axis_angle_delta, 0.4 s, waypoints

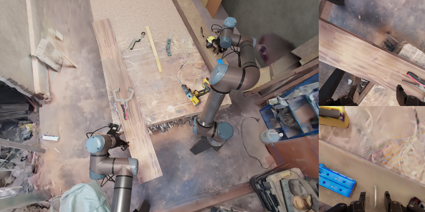R 442 -916 161, 0 0 -100, 100 -4 0, 34. L 414 81 294, 1 -34 -94, 100 0 0, 67. Camera 124 68 1397, 24 -25 -94, -71 -70 0

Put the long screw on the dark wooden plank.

right position: -1.1 -0.4 8.1; rotation: 0.11 0.90 -0.42 0.1; gripper: 7.0
left position: 0.0 0.1 0.0; rotation: 0.33 0.66 -0.68 0.5; gripper: 6.6
